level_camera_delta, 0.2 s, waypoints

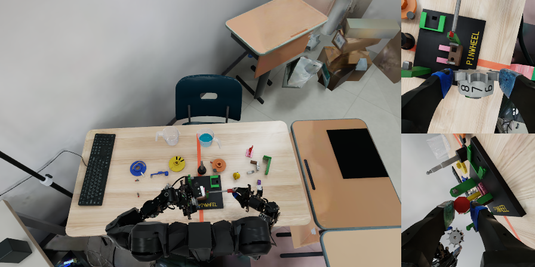R 140 1153 342, -75 35 56, 3 87 -50, 18. L -36 1085 278, 51 85 14, 25 2 -97, 56. Camera 1242, -1 87 50, 100 2 0

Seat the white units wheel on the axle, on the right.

R500500500500500500486 L524520512499517502487
